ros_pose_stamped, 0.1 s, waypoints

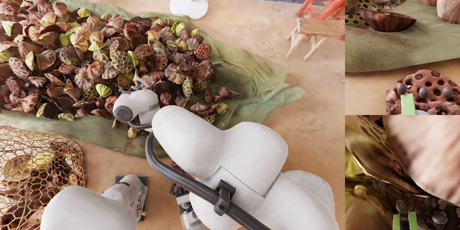R 542 320 116, 66 20 -72, -33 -79 -52, 10. L 81 48 61, 87 28 -41, 30 -95 0, 0. Camera 172 76 779, 32 0 -95, 0 -100 0
right_pose: {position: {x: 0.5423, y: 0.3197, z: 0.1160}, orientation: {x: -0.891, y: 0.257, z: -0.314, w: 0.203}}
right_gripper: {position: 0.0104}
left_pose: {position: {x: 0.0806, y: 0.0480, z: 0.0608}, orientation: {x: -0.829, y: -0.128, z: -0.537, w: 0.085}}
left_gripper: {position: 0.0000}

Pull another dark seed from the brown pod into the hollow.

right_pose: {position: {x: 0.5470, y: 0.3217, z: 0.1097}, orientation: {x: -0.892, y: 0.257, z: -0.312, w: 0.202}}
right_gripper: {position: 0.0001}
left_pose: {position: {x: 0.0812, y: 0.0478, z: 0.0606}, orientation: {x: -0.827, y: -0.130, z: -0.541, w: 0.086}}
left_gripper: {position: 0.0003}
